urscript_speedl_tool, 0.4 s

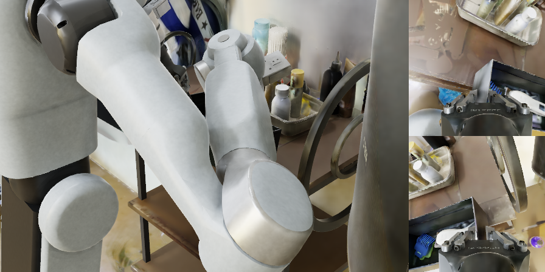R 106 624 984, 21 86 47, 44 34 -83, 20. L -37 624 1143, 42 90 7, 78 -32 -54, 20. Camera 1056, 0 52 86, 100 0 0

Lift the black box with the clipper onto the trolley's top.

speedl(in_tool([0.027, -0.031, 0.029, 0.01, 0.08, 0.00]), a=5) # right
rq_move(255) # right
speedl(in_tool([0.049, -0.012, 0.018, -0.05, 0.07, 0.04]), a=5) # left
rq_move(255) # left
